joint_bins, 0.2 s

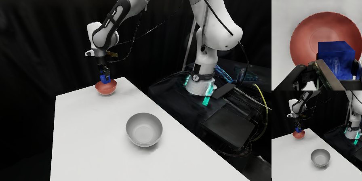R joints -32 33 -9 -101 8 134 -56, 501 -429 126, -2 2 -100, -18 98 2, 46. Camera 664 286 472, -43 -71 -56, -85 53 -3

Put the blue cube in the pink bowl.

128 128 128 128 128 128 129 16
